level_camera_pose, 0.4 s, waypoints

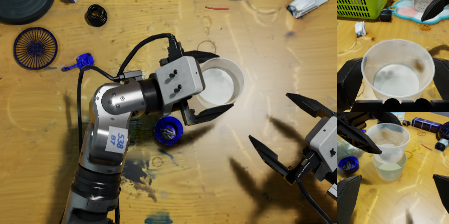R 158 608 77, -70 33 64, 68 0 74, 81. L 79 613 134, 91 33 25, 26 1 -96, 72. Camera 707, 0 99 14, 100 0 0
R540652269430533564568500574081 L520653284591533525526501404072

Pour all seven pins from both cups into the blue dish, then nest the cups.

R539652269430533564568501574082 L521652284592531525526501403070
